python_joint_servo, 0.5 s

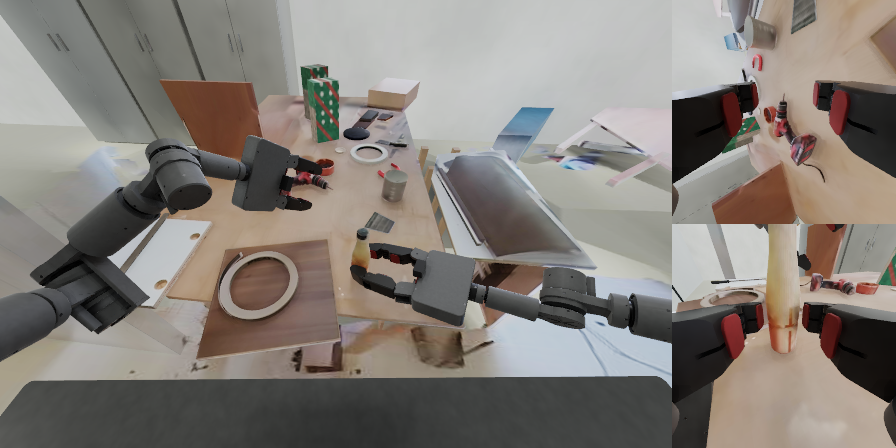R joints 145 -33 -4 104 -138 -12 18, 552 -76 84, 51 82 -26, 85 -53 0, 78. L joints -142 -81 143 -97 -26 72 60, 793 92 187, 65 -44 -62, -51 36 -78, 106. Torso joints 494. Base. Head 0 46. Camera 138 2 657, 71 0 -71, 0 -100 -1
right.servo_j([2.535, -0.584, -0.066, 1.808, -2.412, -0.205, 0.314])
right.gripper.move(0.078)
left.servo_j([-2.471, -1.410, 2.494, -1.695, -0.453, 1.254, 1.040])
left.gripper.move(0.106)
torso.move(0.494)
base.move(0.000, 0.000, 0.000)
head.move(0.000, 0.797)

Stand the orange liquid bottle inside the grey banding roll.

right.servo_j([2.533, -0.598, -0.055, 1.805, -2.405, -0.182, 0.309])
right.gripper.move(0.023)
left.servo_j([-2.352, -1.120, 2.313, -1.875, -0.575, 1.208, 1.136])
left.gripper.move(0.105)
